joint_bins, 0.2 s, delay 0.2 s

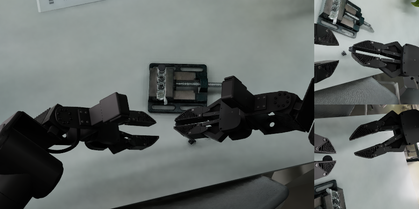R joints -37 -59 59 -115 -52 29 22, 420 -50 140, 22 77 -59, 92 -36 -12, 15. L joints -40 44 -52 -108 19 34 -56, 414 23 153, -3 -74 -67, -100 3 0, 31. Camera 158 66 1095, 31 -7 -95, -22 -97 0

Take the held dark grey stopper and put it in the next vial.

128 135 123 125 110 147 98 0 131 140 135 127 133 120 121 75
